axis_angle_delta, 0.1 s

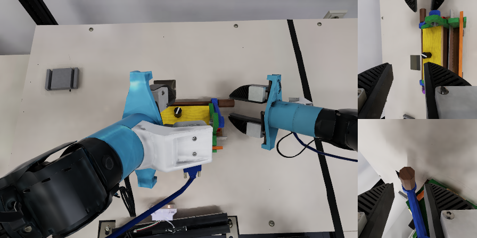R 335 -175 62, 45 65 -61, -81 1 -59, 39. L 259 -20 220, 55 -35 -76, -81 1 -59, 39. Camera 105 -31 619, 34 -1 -94, -3 -100 0

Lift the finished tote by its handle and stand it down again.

right position: 1.8 1.6 -2.1; rotation: -0.81 -0.06 -0.58 1.0; gripper: 3.8
left gripper: 4.0
